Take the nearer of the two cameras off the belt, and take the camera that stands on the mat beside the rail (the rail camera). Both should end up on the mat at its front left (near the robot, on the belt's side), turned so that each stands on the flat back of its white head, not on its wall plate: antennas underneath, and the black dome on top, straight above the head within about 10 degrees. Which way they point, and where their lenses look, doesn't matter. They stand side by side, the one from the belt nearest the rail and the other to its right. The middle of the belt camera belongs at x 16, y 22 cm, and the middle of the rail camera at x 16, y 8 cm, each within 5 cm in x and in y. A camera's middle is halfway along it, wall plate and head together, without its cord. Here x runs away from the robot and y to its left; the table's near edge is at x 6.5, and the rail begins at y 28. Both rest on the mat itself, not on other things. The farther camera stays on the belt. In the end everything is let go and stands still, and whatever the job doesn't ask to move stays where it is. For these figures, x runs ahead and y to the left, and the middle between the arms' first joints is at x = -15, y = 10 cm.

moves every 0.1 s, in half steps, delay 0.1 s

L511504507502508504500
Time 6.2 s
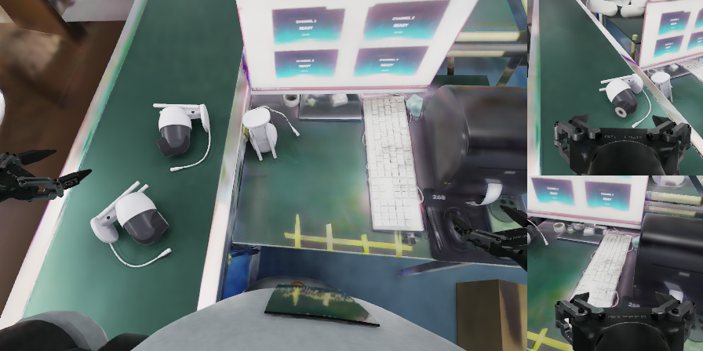C565 R595651296488558580599497516102e571609151 L396617316539561569587499451102e384578176

L521508516501516508500
L540518526503528512500e454452542
L549524531502538516500e444444557
L560534542504548524500
L572536549507556527500
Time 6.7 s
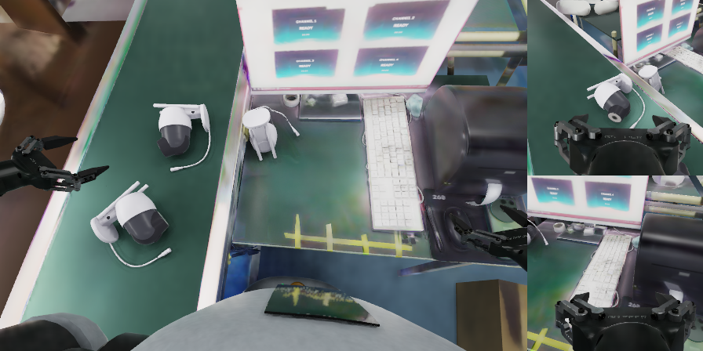C565 R595651296488558580599497516102e571609151 L404621323547564561573511433102e375571187

L591544557509568531500
L597550561509574535500
L604552566511580537500
L602552566512582537500
L602554566514582538500
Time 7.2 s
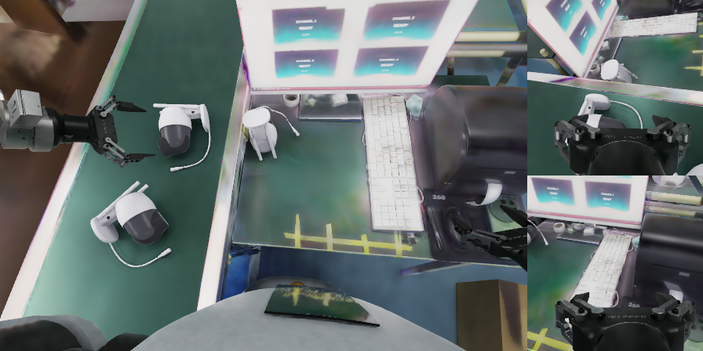C565 R595651296488558580599497516102e571609151 L429631339557575534511534406102e361564226

L600554566514580538500
L600554566514580540500
L598552566516580540500
L594550563516576538500
L589550561514572538500
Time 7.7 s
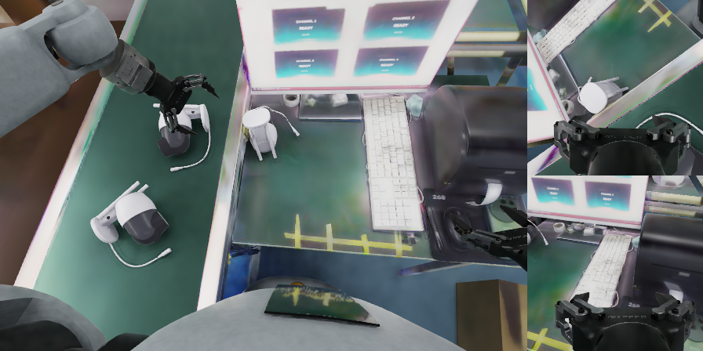C565 R595651296488558580599497516102e571609151 L457644357542590509435537434102e371557275

L577544554513564533500e612472629
L568538549511556531500e608472605
L550526545512542525500
L547518537508534519500
L526516525505524515500
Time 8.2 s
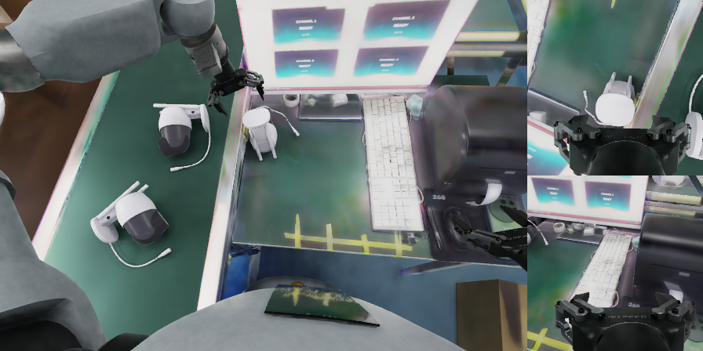C565 R595651296488558580599497516102e571609151 L476653368520598503404520481102e396553304

L518514518503518512500
L501508510501508506500
L498504504
L492502501
L496502500
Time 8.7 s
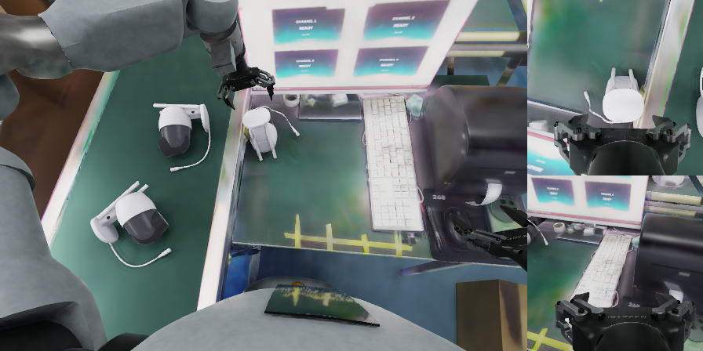C565 R595651296488558580599497516102e571609151 L480655371514599503401514491102e404553309

L496502500
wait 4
L498524498502496504494
L498546496503490506494
L505558490500494504495
L513552495
L512546503e521500512
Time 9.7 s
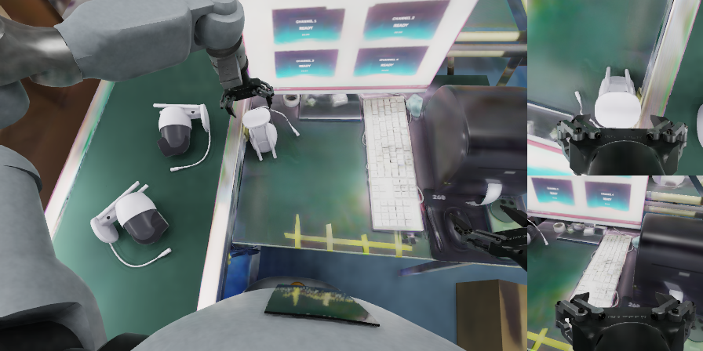C565 R595651296488558580599497516102e571609151 L479663370510599504401511487096e405555310

L510542505e521494510
L506520505502500500460
L503506506502500498460
L502504498500498498460
L502506496500498498460
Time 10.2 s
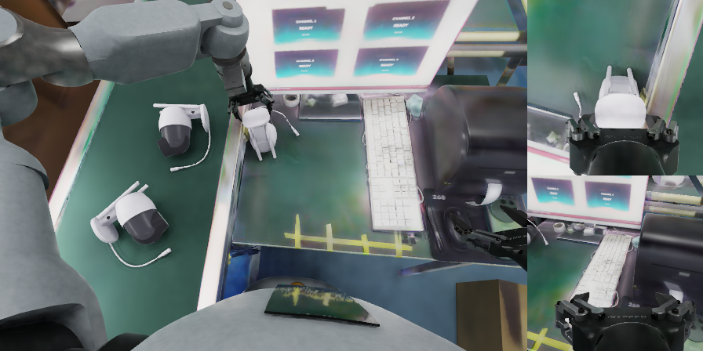C565 R595651296488558580599497516102e571609151 L480668371510599505401511488080e408555311

L502506496500500500460
L502508496498500500460
L500508496
L500506496
L502506496
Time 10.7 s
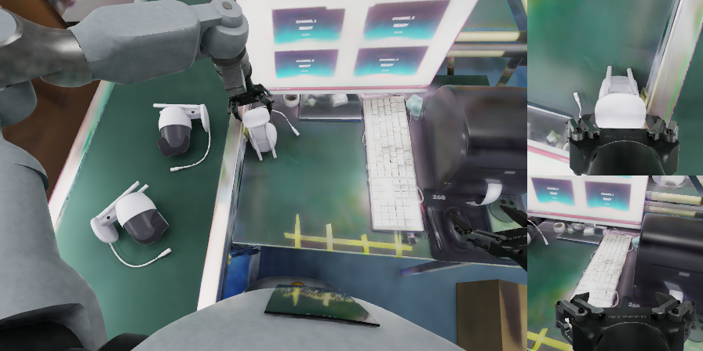C565 R595651296488558580599497516102e571609151 L480668371511599505401511487080e408555311

L502508496
L500508496
L500506496
L502506496
L502508496
L521498488
L540486478
L570474462506514499490
L582462458512526497490
L605452452520538496490e524460506
L624448444527548495490e533458509
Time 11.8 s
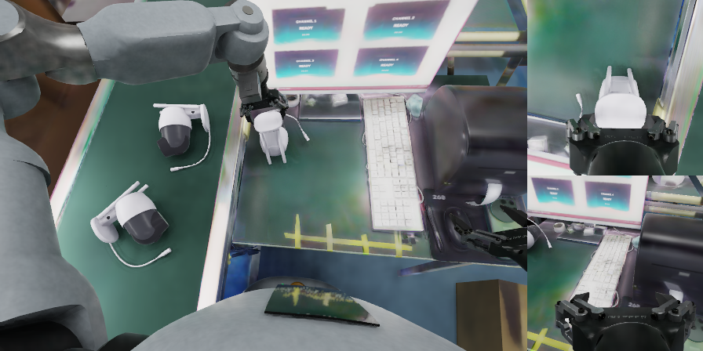C565 R595651296488558580599497516102e571609151 L492664364510599509401511498080e411553313

L635454433529556495490
L633464428529558495490
L636474423529560495490
L634480420531562493490
L619506407531562493490
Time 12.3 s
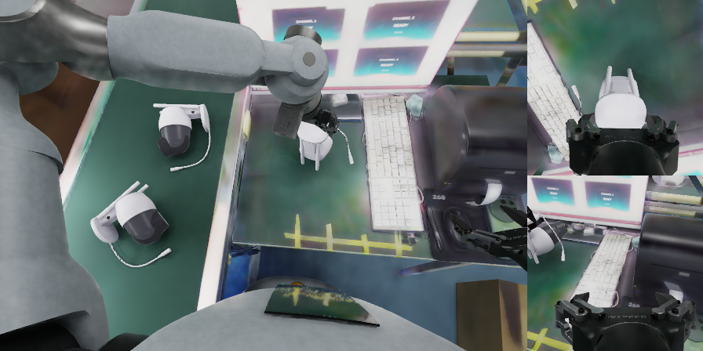C565 R595651296488558580599497516102e571609151 L524655349522593528413506548080e422547316

L600530397527562493490
L553548383517548494490
L515548383509530493490
L474538389502514496490
L449528399
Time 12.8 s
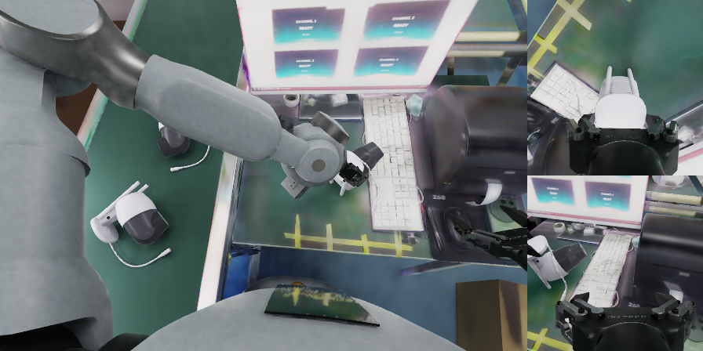C565 R595651296488558580599497516102e571609151 L539663325540586533438498579080e430552318

L432528409e478500496
L422536408498502498490e478498494
L426546417
L431552425
L442558438498502500490
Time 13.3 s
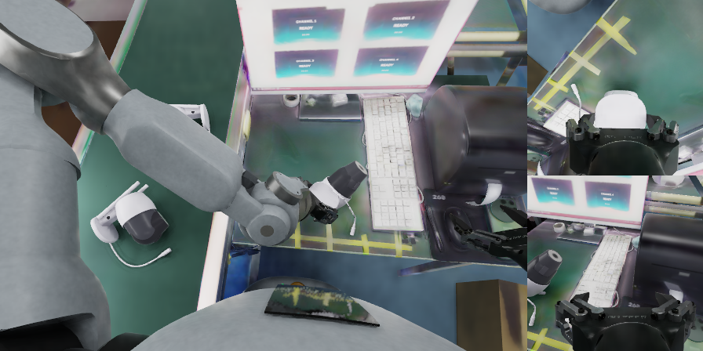C565 R595651296488558580599497516102e571609151 L523670308542584535438498579081e425555317

L445564445e516528506
L452564455e531522509
L465556469500500500490
L478548478
L481544484e535518507
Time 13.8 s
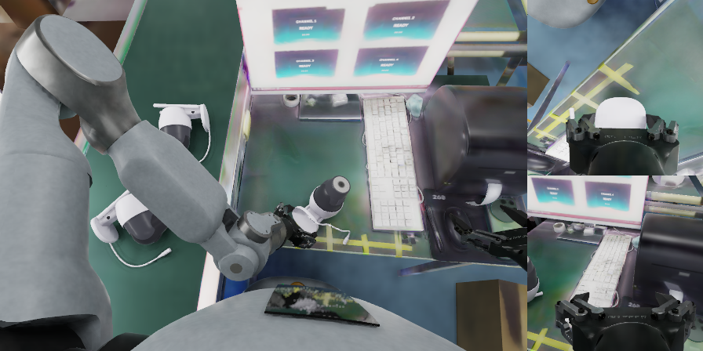C565 R595651296488558580599497516102e571609151 L513683298543583535438498579080e426562318

L490522495e533500507
L496508500
hold
hold
hold
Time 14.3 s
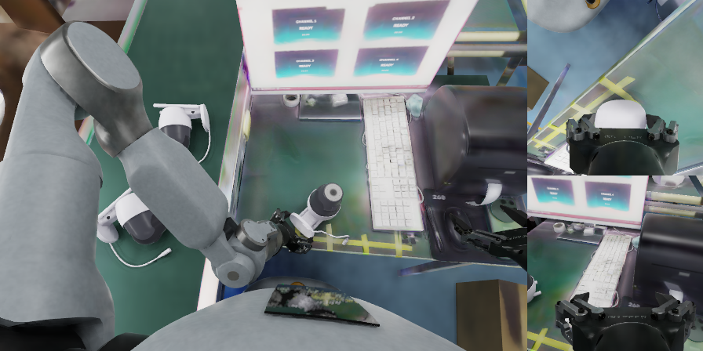C565 R595651296488558580599497516102e571609151 L511687296543583535438498579080e430564319

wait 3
L500502502500500500523
L500502502500500500523
L502500502500500498520
L504498498500500498507
hold
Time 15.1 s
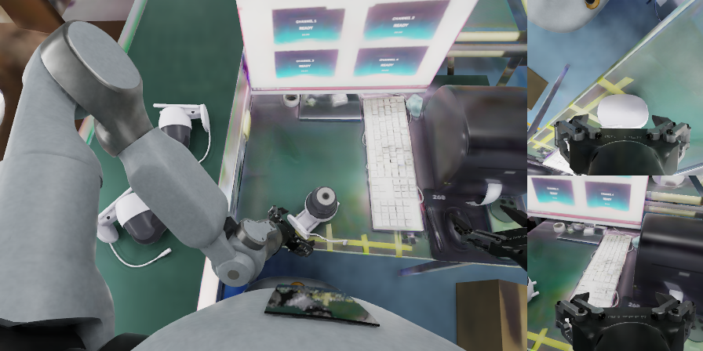C565 R595651296488558580599497516102e571609151 L511688296543583536438498579101e430564319

hold
hold
L495484493
L487468489
L475448486
L470438481498498500500e482440494
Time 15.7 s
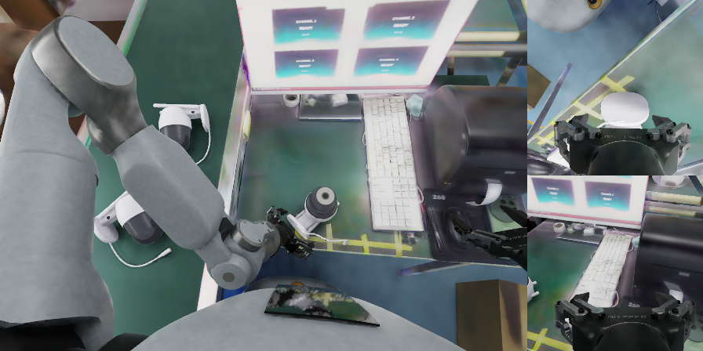C565 R595651296488558580599497516102e571609151 L510684295543583535438499579102e427561318

L475452486480484494500e451440485
L483470492465470489500
L485470507456458482500
L481464512450452479500
L468454521446444473500
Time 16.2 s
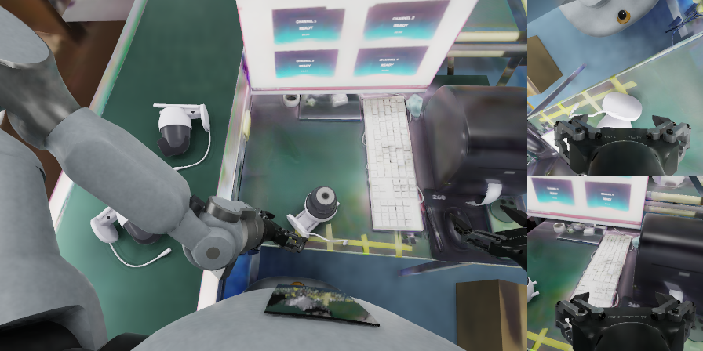C565 R595651296488558580599497516102e571609151 L503675292543587522422524558102e407550309

L459450526445440469500
L443448529447436465500
L437446530449434463500
L429448523453432461500
L429448525458430458500
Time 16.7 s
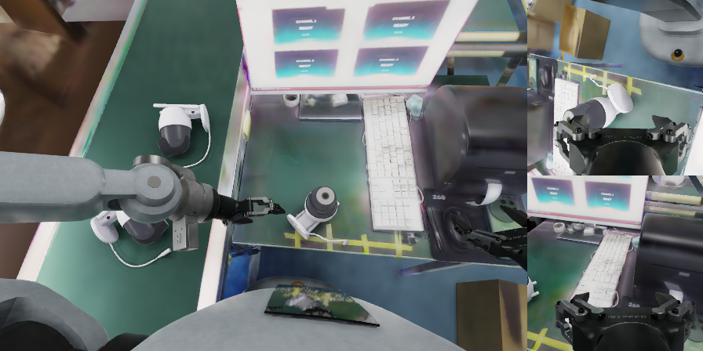C565 R595651296488558580599497516102e571609151 L489662297561579508422562491102e370552267

L422456517460430456500
L420456518462428452500
L412460518467426451500
L407470511470428455500
L407476503474426453500
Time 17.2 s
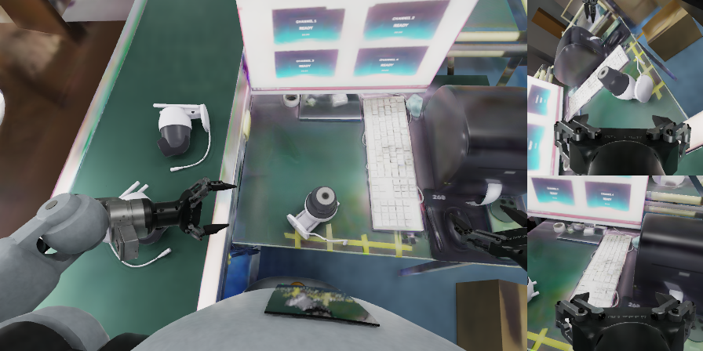C565 R595651296488558580599497516102e571609151 L470650301579554530477571433102e370579200

L409474503479426452500
L410478497480426452500
L410480495482424452500
L411486489485422450500
L413488488487424451500
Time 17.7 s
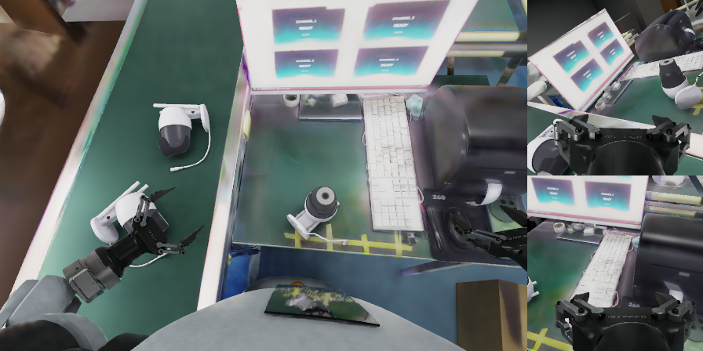C565 R595651296488558580599497516102e571609151 L446644301562530572554550432102e393573166

L415492484489424451500e621480427
L419494482488422453500e618478439
L424496481491422451500
L428498479493424451500
L436506480492430453500e552480483
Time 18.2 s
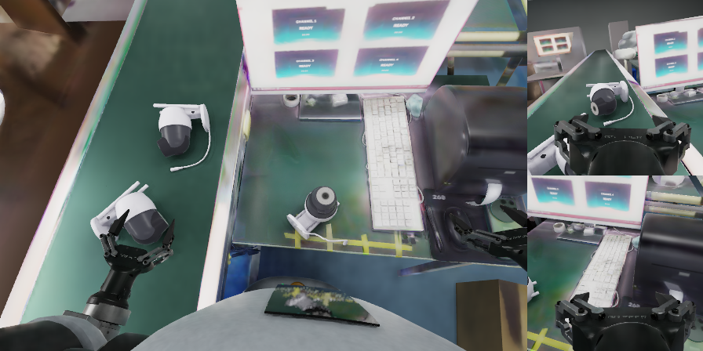C565 R595651296488558580599497516102e571609151 L423643297512521597598510486102e420567150

L445508483494438455500e521484494
L459512486498450462500
L467510489499456468500
L475510492498466474500e490510503
L484508494500474480500e461504508
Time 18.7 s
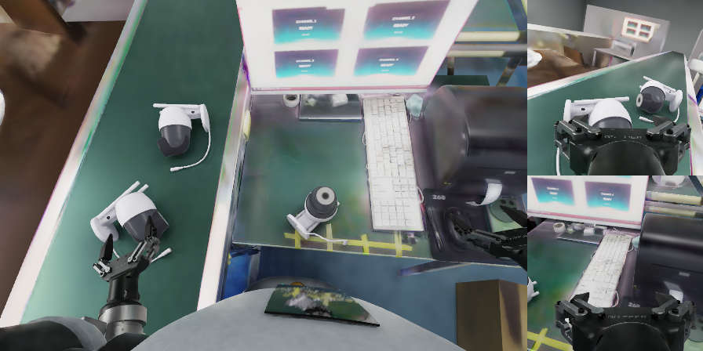C565 R595651296488558580599497516102e571609151 L410646292473528592591477534102e431567147

L492508497499484486500
L496506498499488488500
L498502500501492494500e473502507
Le471500507
hold
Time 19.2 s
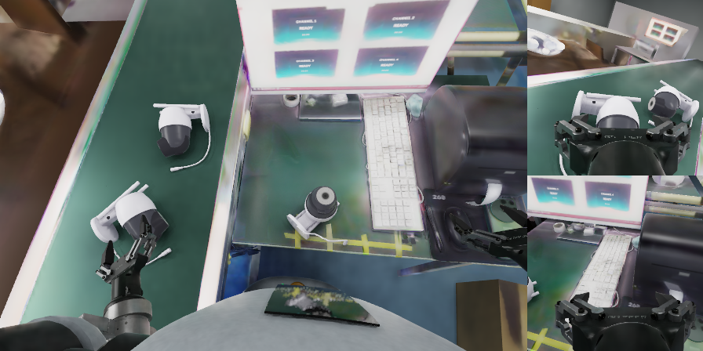C565 R595651296488558580599497516102e571609151 L408648291465532588584468545102e425568149

hold
hold
L499512512
L498524524500500502500
L493536535e439562530
L488544539500500502500e424566541
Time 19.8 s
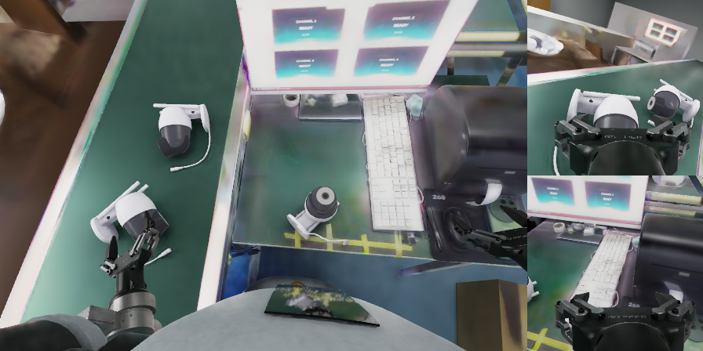C565 R595651296488558580599497516102e571609151 L408650294464531588584469545102e422574150

L488540539
L485536535
L483528531
L483522529e463532531
L490512517498500502460e468516523
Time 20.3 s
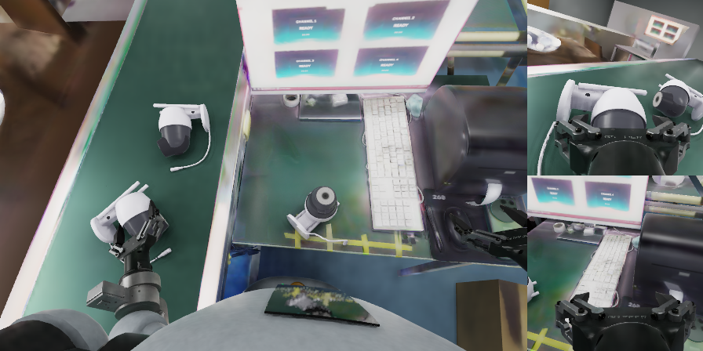C565 R595651296488558580599497516102e571609151 L405659304464531588584469545102e412587157

L499504506498500502460
L500502498500500500460
L500500500500500498460
L502500500500500500460
L502500500500500500460
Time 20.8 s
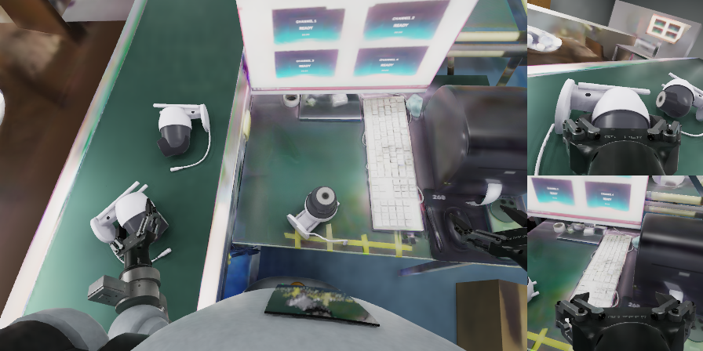C565 R595651296488558580599497516102e571609151 L404660305464532588584470545086e409588160

hold
hold
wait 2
L500482500500502502490
L500462500
L502456504502514518490
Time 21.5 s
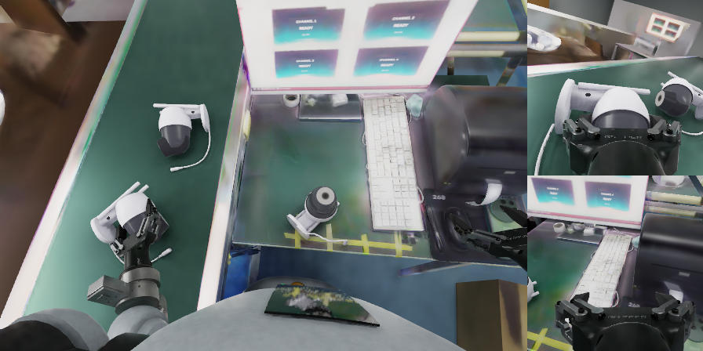C565 R595651296488558580599497516102e571609151 L404658304464532588584471545086e408587160

L505462507505526535490
L518470506504540547490
L526472504503546551490
L538470506504554559490
L546470506508560565490e475462508
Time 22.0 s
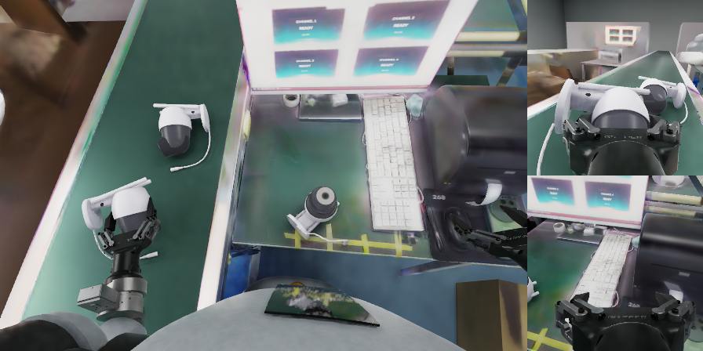C565 R595651296488558580599497516102e571609151 L408649306483519597599503517086e401577161

L552474505512562565490e479476508
L554476505514562566490
L562482506516562564490
L566484506520562562490
L568488506524562561490
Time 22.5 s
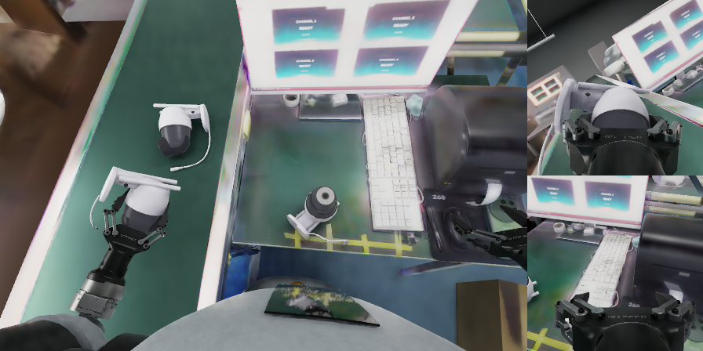C565 R595651296488558580599497516102e571609151 L424641309531510595575558469086e392572166

L567488508528564561490
L571494509532564559490
L571498511535562556490e432516578
L571504511537562554490e423506595
L571500513539562552490
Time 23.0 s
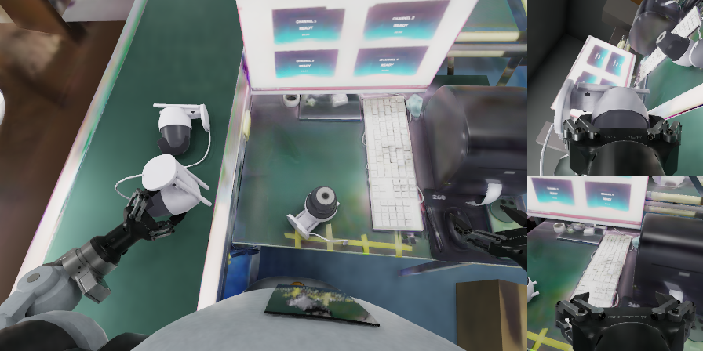C565 R595651296488558580599497516102e571609151 L445640310573517567511593464086e380577180

L571506515541562550490
L571506517544562548490e431484632
L571514515544562546490e429456654
L573522509546562547490
L571528511548562545490
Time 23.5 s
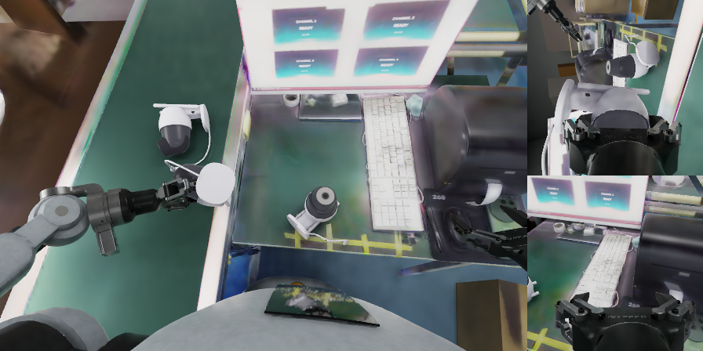C565 R595651296488558580599497516102e571609151 L465645311588538529457590510086e364574213

L571530511550562541490e479426681
L566536508551564539490e499406695
L562544502551566537490
L558550506551566535490
L547558513553564533490e570426671
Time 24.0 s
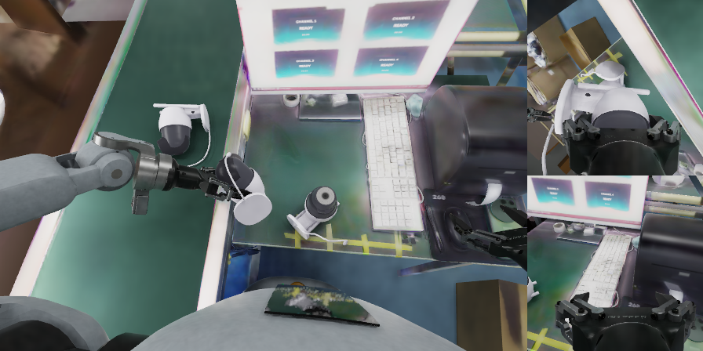C565 R595651296488558580599497516102e571609151 L482656312578563504454552572086e364557256

L539560514551564529490e581434656
L527564513547566529490
L519558512540558524490
L515548511536552520490
L509550509523534512490
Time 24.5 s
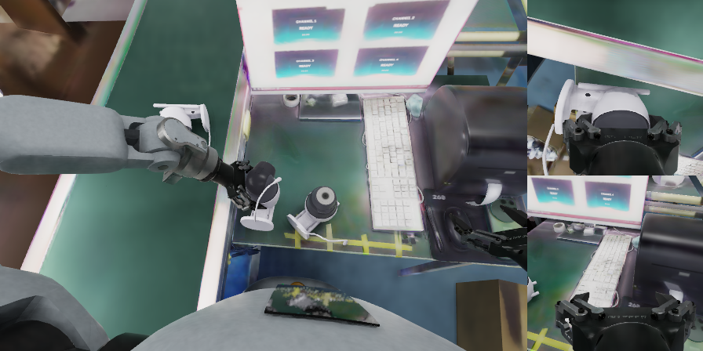C565 R595651296488558580599497516102e571609151 L489672312559581495498508600086e382546289

L508556505514520505490
L501554506506508503490
L501546506
L503538508
L505532509
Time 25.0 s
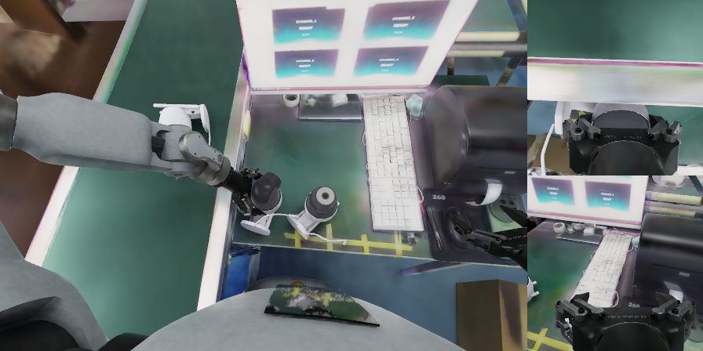C565 R595651296488558580599497516102e571609151 L489685311554584493511501599086e390549299

L505516509
L507504511
L507498511
L505498507
L505498507
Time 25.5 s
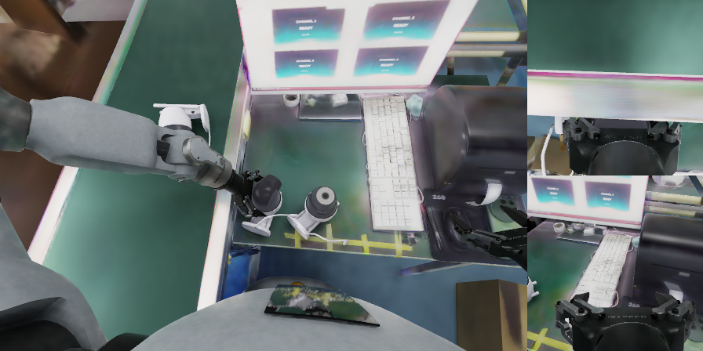C565 R595651296488558580599497516102e571609151 L489689312554584494511501599086e392551300

L505498507
L506498505
L504498502
hold
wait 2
L500500500502500500517
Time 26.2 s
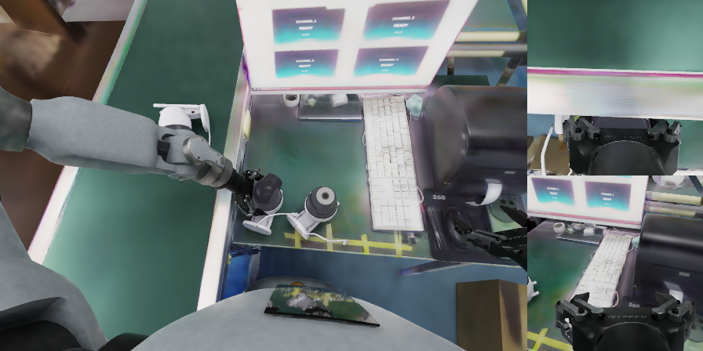C565 R595651296488558580599497516102e571609151 L490688312554584494511500599086e392551300

L500500500502500500517
L500500496500500500515
L498500498500500500505
hold
hold
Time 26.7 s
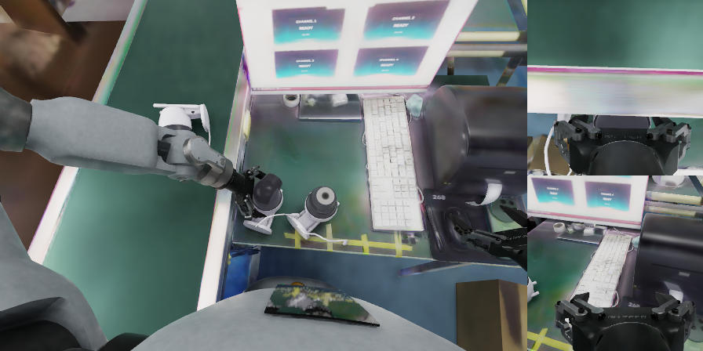C565 R595651296488558580599497516102e571609151 L490688312555584495511499599102e391551300

hold
L490488501
L484474502
L474454500
L468440495
L466428497
L466424497
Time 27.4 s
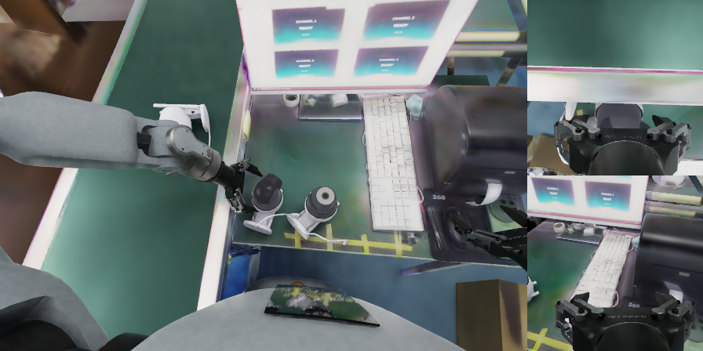C565 R595651296488558580599497516102e571609151 L484678314554584496510498599102e385545292

L470428497
L474434496
L482450494
L488464495
L493482493
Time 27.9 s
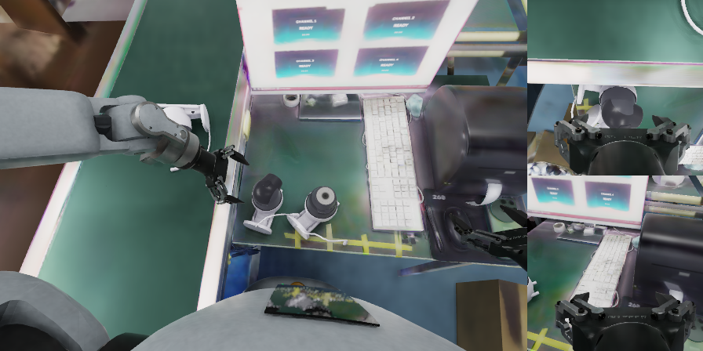C565 R595651296488558580599497516102e571609151 L478662315555584496510498599102e376539279

L497494494
L497502492
L499502492
L499502494
L498500496
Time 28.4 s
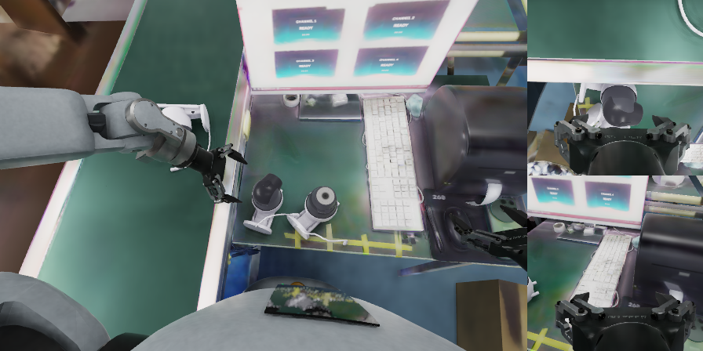C565 R595651296488558580599497516102e571609151 L477661314555584496510498599102e375538277

hold
hold
hold
hold
hold
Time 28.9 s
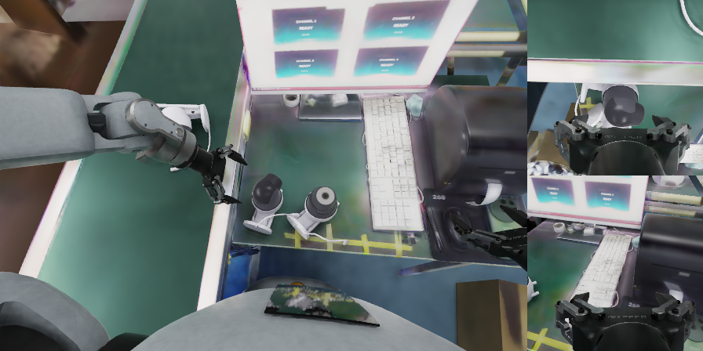C565 R595651296488558580599497516102e571609151 L477661314555584495511499599102e375538277

hold
hold
hold
hold
hold
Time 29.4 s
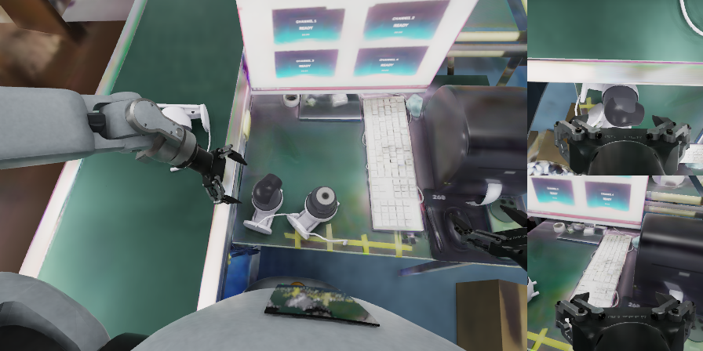C565 R595651296488558580599497516102e571609151 L477661314555584495511499599102e375538277

hold
hold
hold
hold
hold
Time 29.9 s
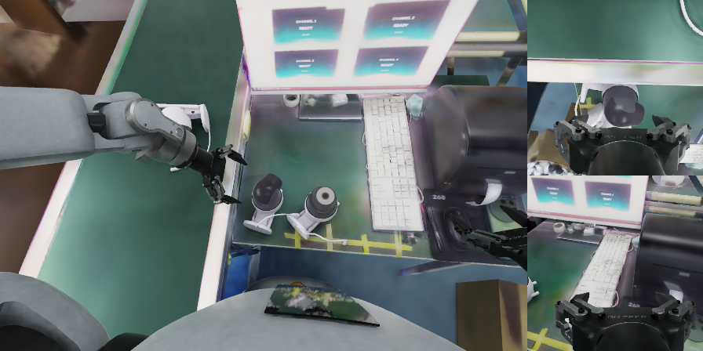C565 R595651296488558580599497516102e571609151 L477661314555584495511499599102e375538277

done
